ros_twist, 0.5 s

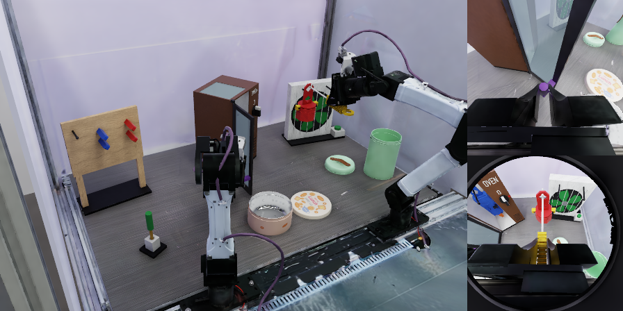R 322 -267 302, 92 -3 -40, -4 -100 -2, 19. L 343 67 110, 65 -74 -20, -75 -66 1, 16. Camera -624 606 853, 75 -40 -52, -47 -88 0

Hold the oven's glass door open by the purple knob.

right_twist: {linear: {x: 0.062, y: -0.031, z: 0.005}, angular: {x: 0.00, y: -0.01, z: -0.07}}
right_gripper: {position: 0.000}
left_twist: {linear: {x: 0.000, y: 0.000, z: 0.000}, angular: {x: 0.00, y: 0.00, z: 0.00}}
left_gripper: {position: 0.000}
